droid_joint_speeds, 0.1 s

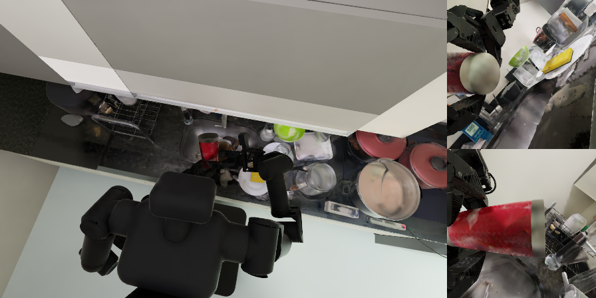R joints -8 -25 12 -122 -50 77 40, 305 20 343, -4 93 -36, 67 -24 -70, 93. L joints 40 17 -18 -128 -142 -10 15, 299 -12 314, 73 -67 -13, 43 60 -67, 71. Camera 60 -113 1340, 29 6 -95, 20 -98 0

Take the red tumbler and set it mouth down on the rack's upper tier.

[-0.01, 0.00, -0.01, 0.00, 0.00, 0.02, 0.00, 0.02, 0.01, 0.00, 0.00, 0.00, 0.00, 0.01, 0.01, 0.42]
